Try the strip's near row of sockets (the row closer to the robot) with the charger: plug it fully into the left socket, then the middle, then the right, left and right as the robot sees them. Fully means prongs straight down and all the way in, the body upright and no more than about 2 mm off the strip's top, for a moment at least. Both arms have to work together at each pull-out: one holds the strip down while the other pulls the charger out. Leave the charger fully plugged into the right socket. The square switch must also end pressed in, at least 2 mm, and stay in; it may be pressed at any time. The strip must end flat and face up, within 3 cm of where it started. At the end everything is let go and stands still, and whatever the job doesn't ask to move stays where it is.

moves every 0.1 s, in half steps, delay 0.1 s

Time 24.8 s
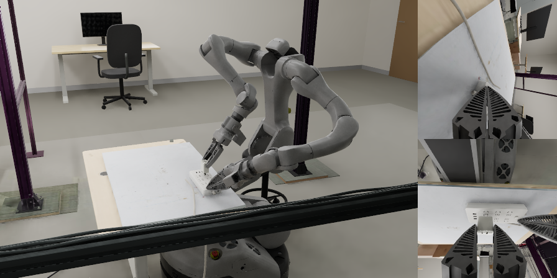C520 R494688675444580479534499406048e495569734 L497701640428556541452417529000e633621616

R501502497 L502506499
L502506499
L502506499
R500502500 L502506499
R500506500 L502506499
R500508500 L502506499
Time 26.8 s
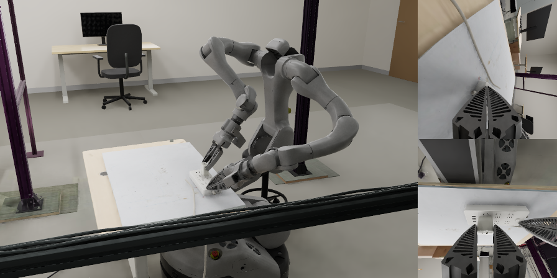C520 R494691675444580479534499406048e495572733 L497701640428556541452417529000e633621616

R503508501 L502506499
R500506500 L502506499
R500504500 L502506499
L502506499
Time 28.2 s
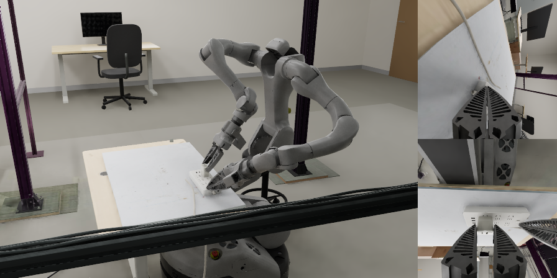C520 R494692675444580479534499406061e495574733 L497700640429557541451418529000e633621616

R501500502502500499506 L501484513
L507482517
L507486517
R508488499 L510496518
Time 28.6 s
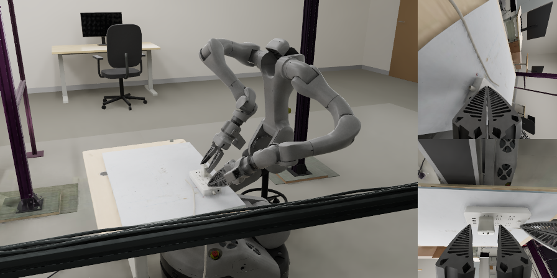C520 R494693675444581480534500406077e495573733 L498698643429557541451418530000e635620617

R513478501 L511502519
R511482504 L509502516
R509480505 L502500506
R511476506 L497502499
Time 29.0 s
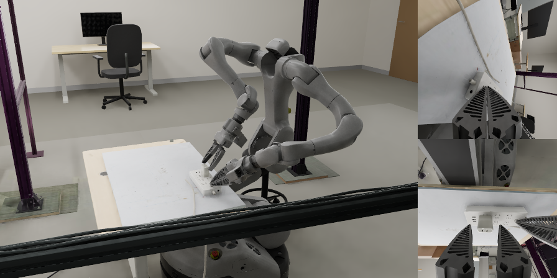C520 R496690675445581479534499406077e495572733 L501699646429557541451418530000e638621619

R509472505 L495502498
R507474506 L496502500
R507478506 L496500500
R506484504 L496500500
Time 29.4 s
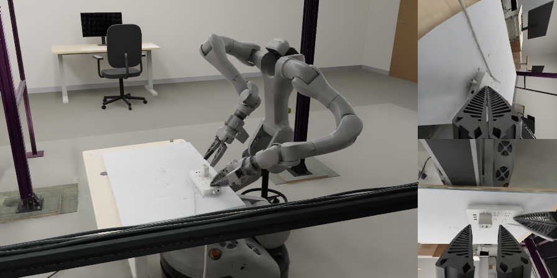C520 R498685676445581479534499406077e495569734 L501700646429557541451418530000e638621619

R506486504 L496500500
R504484505e508478494 L496500500
R503482503e511476495
R505482496
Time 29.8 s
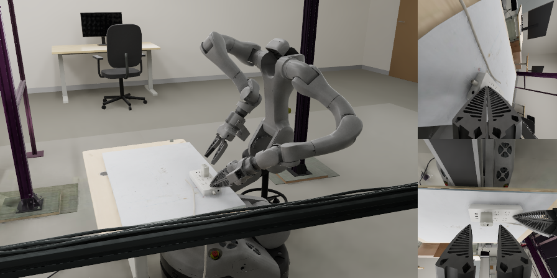C520 R498683677445581480533500406077e496566734 L501700645429557541451418529000e638621619

R506486499 L496498502
R506488504 L496500502
R504488505
R503488503
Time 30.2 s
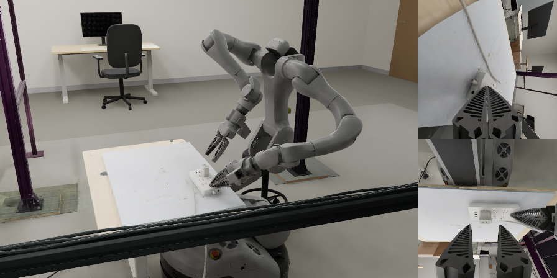C520 R499680677445581479534499406077e497564733 L501700646429557541451418529000e638621619

R503490503 L499500498
R503490503e509482496 L500502500
R503490503e511480495
R504486498
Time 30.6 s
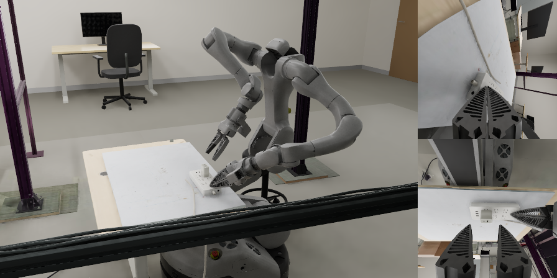C520 R500678678444581480533500406077e497561733 L500700646429557541451418529000e638621619

R504488500 L500504500
R504490500 L502504499
R503490503 L502506499
R504492505 L504506498
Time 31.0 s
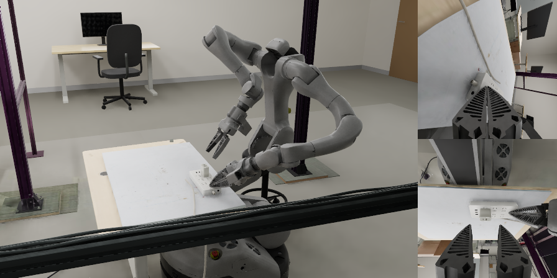C520 R500676677444580479534499406077e498559733 L500700646428556541452417529000e638622619

R503494503 L504506498
R503498503 L504506498
L504506498
L504506498
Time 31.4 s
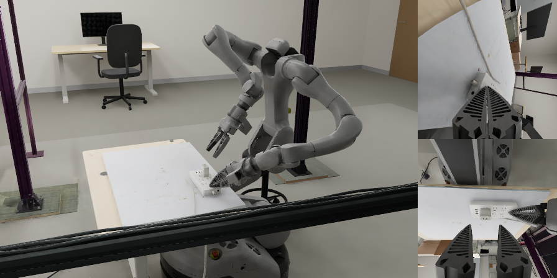C520 R500675677444581479534499406077e498559734 L500700646428556541452417528000e638621619

L504506500
L504506500
L504506500
L504506500
L506486498
L507466497
L523436492502502499540
L538422486502502499540
L541446493501502497540
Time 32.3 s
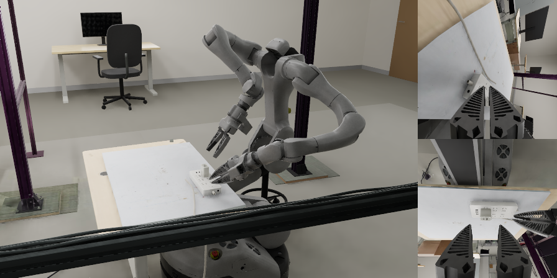C520 R501675678444581480534499406077e498558734 L502691642428556540451417528023e641618619

L536472502501502497540
L519488505500502500534
L509496507500502500517
L503498507
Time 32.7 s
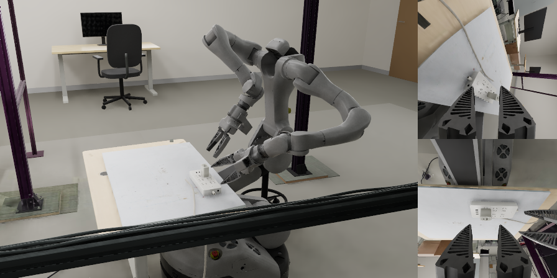C520 R501675678444581480534499406077e498558734 L507685641428557540451418529075e645613620

L502498506
L502498504
L502498504
hold
